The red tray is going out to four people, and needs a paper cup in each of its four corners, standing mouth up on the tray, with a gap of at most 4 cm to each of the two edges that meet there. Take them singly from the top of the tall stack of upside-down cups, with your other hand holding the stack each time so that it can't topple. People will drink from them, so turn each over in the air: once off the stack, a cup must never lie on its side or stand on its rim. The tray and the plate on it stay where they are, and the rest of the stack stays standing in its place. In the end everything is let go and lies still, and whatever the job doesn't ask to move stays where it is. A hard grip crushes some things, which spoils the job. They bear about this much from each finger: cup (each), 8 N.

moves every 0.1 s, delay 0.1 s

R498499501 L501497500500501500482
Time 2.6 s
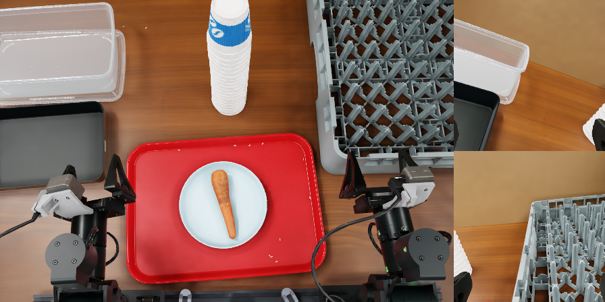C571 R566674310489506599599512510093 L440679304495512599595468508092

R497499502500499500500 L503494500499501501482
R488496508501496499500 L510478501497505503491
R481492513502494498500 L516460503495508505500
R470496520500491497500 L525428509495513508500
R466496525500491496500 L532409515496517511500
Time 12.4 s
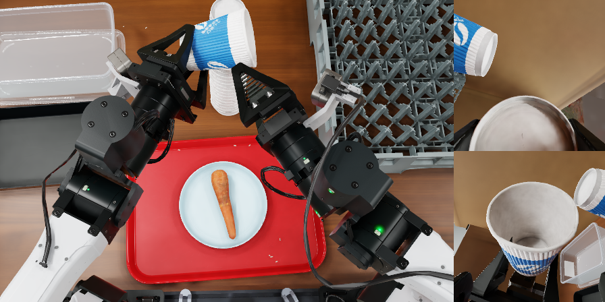C571 R505626322445501584527595516091 L490629332549499587474404513059

R477496540497499503500
R481496532497498503500
R489495517499498503495
R494494509500498503495
R498497504499499502495
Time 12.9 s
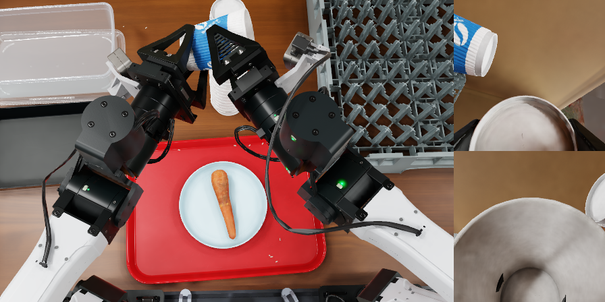C571 R498625333445502583526596514087 L490629332549499587474404513059

R498498505499499502495
R499498505499499501495
R499498505499499501495
R498499503499500501495
R498501502499500500495
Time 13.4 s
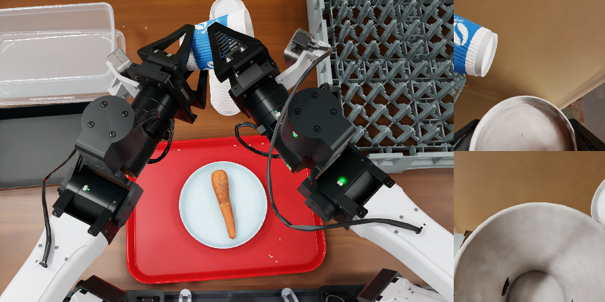C571 R498624334444502583524596514079 L490629332549499587474404513059

R499502501499500500495
R500501500500500500495
R500501500500500500495
R500501500500500499495
hold
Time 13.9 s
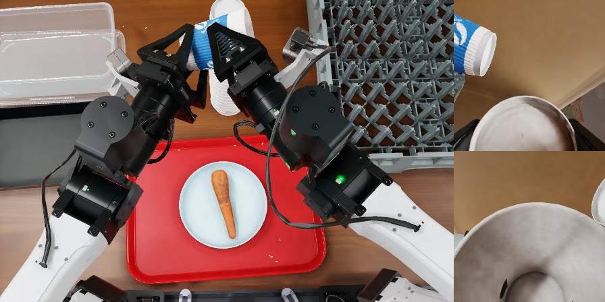C571 R498624335444502583524596514071 L490629332549498587474404513059

hold
hold
hold
R504500500 L499501497500500500515
R507499500 L497500494500500500515
R515496500 L493500487500500500508
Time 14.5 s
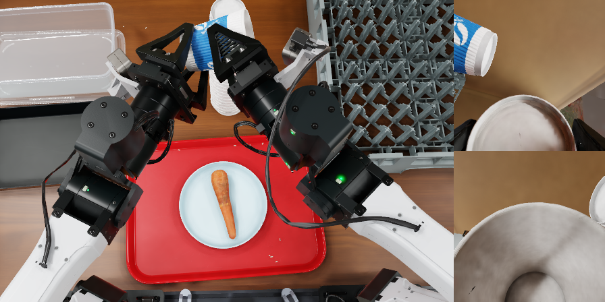C571 R498625335444503583525596513070 L489629332549498587474404513069

R521492499502498500500 L489499480
R524493496507494498500 L488500477500501502500
R523498492510489495500 L488499476501501503500
R507521484515480488500 L491500483503503511500
R492539477520473483500 L494502490505505518500
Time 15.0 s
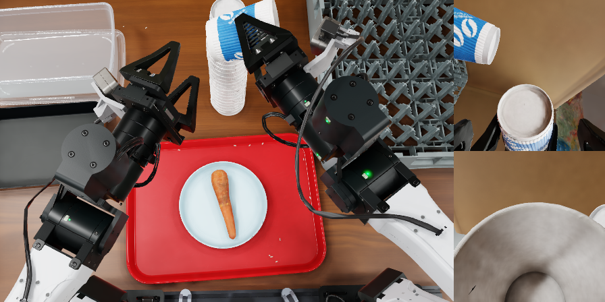C571 R508622337440496580525594523070 L484628322549499587477403512073

R475558461524466477500 L501504501510509531500
R467569449527462473500 L507501507514513540500
R461574439530459471500 L512495514519517549500
R460577436532458471500 L515492518522519553500
R459578432533458471500 L516492521525521556500
